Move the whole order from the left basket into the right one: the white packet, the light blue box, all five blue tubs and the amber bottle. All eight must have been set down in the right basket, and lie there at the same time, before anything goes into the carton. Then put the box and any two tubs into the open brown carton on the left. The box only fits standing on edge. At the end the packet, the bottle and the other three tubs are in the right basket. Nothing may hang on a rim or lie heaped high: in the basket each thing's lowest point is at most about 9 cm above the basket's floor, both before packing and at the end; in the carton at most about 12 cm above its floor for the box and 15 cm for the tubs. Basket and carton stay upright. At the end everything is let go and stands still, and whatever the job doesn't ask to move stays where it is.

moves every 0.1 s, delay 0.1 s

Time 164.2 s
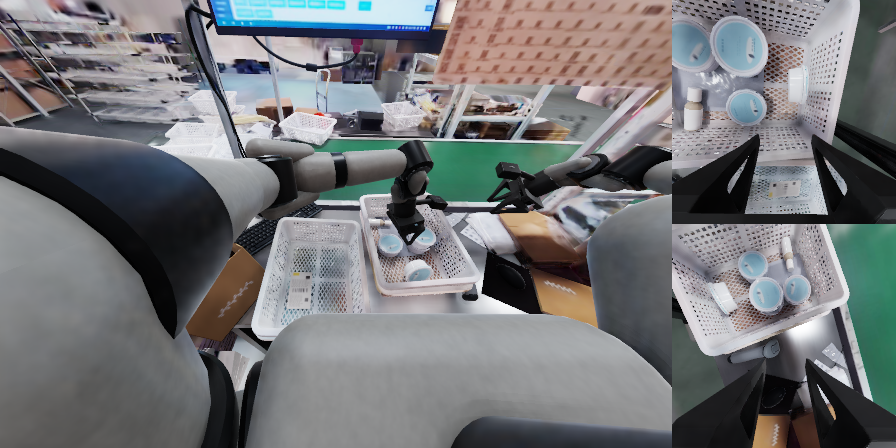C546 R618593359461588526532486594047e618523260 L557614340526596488511484402062e475541311

L528528485498502498500
L518521491
L510517495
L506508498
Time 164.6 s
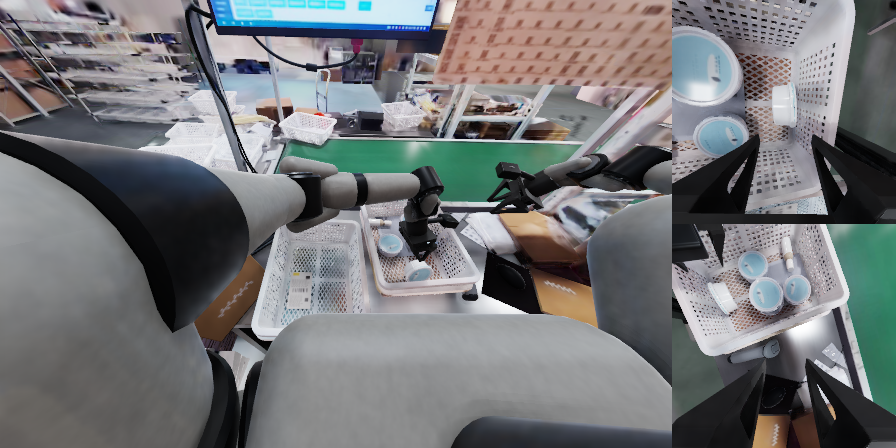C546 R618593359461588526532486594047e618523260 L564623335527595485509482402062e482546310

L503503499
hold
hold
hold
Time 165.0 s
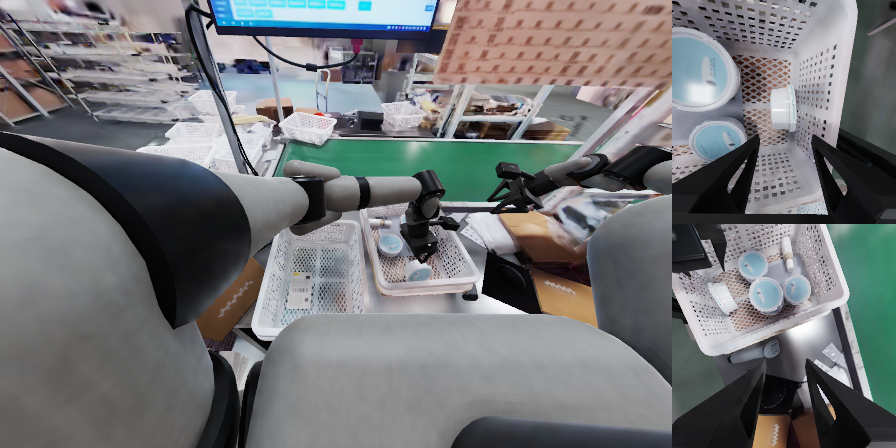C546 R618593359461588526532486594047e618523260 L565623335527595485509482402062e484548310

L503510500
L507519499
L510526496
L512527495
L512525493
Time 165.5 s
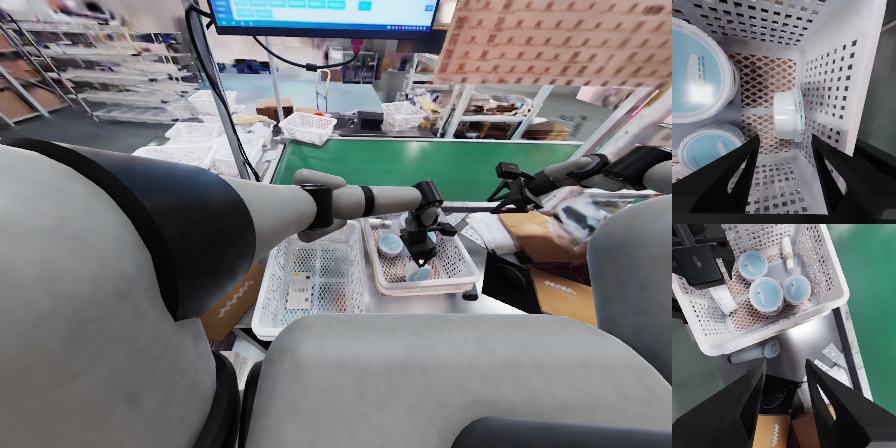C546 R618593359461588526532486594047e618523260 L568633335527595486510483402062e488551309

L510523492
L508519494
L507516495
L505508496
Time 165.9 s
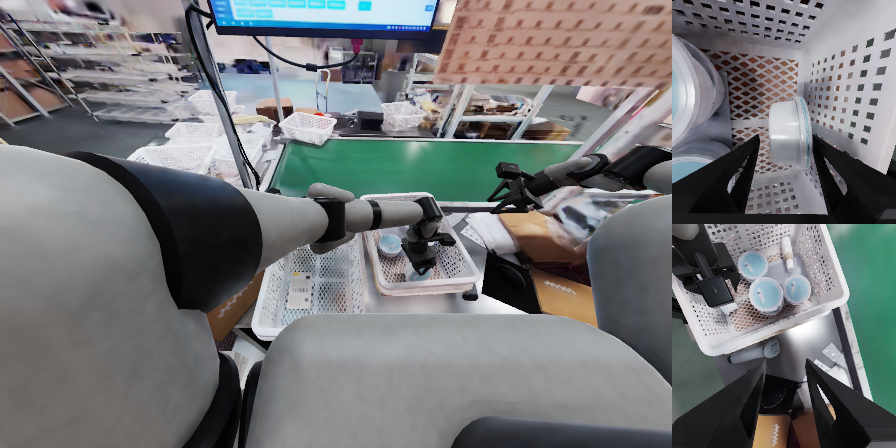C546 R618593359461588526532486594047e618523260 L571642334527595487510483402062e492555307

L503501496
L501498498
L501499498
hold
hold
L501499499
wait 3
